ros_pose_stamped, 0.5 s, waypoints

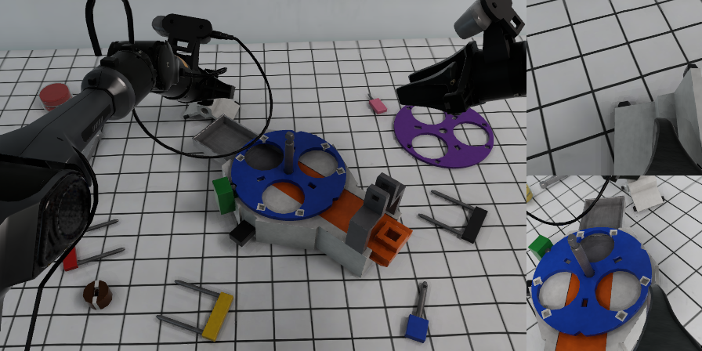R 462 -129 202, 38 76 -53, 81 -55 -20, 36. L 632 151 70, 68 -22 -70, -31 -95 -1, 28. Camera 17 48 581, 64 1 -77, -1 -100 -2
right_pose: {position: {x: 0.4616, y: -0.1293, z: 0.2019}, orientation: {x: -0.794, y: -0.365, z: -0.381, w: 0.302}}
right_gripper: {position: 0.0356}
left_pose: {position: {x: 0.6318, y: 0.1514, z: 0.0695}, orientation: {x: 0.909, y: -0.148, z: 0.385, w: 0.057}}
left_gripper: {position: 0.0280}

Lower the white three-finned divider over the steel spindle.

right_pose: {position: {x: 0.4613, y: -0.1297, z: 0.2024}, orientation: {x: -0.794, y: -0.367, z: -0.380, w: 0.301}}
right_gripper: {position: 0.0355}
left_pose: {position: {x: 0.6290, y: 0.1516, z: 0.0681}, orientation: {x: 0.911, y: -0.149, z: 0.380, w: 0.063}}
left_gripper: {position: 0.0000}
